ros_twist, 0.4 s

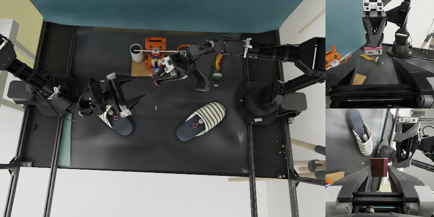R 3 -6 257, -37 77 -51, -22 46 86, 31. L -32 59 260, 41 -91 4, -91 -41 -1, 63. Camera -269 -23 943, 23 0 -97, 4 -100 1

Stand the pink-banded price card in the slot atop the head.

right_twist: {linear: {x: -0.001, y: -0.003, z: -0.005}, angular: {x: -0.01, y: 0.01, z: 0.00}}
right_gripper: {position: 0.019}
left_twist: {linear: {x: 0.000, y: 0.000, z: 0.000}, angular: {x: 0.00, y: 0.00, z: 0.00}}
left_gripper: {position: 0.064}
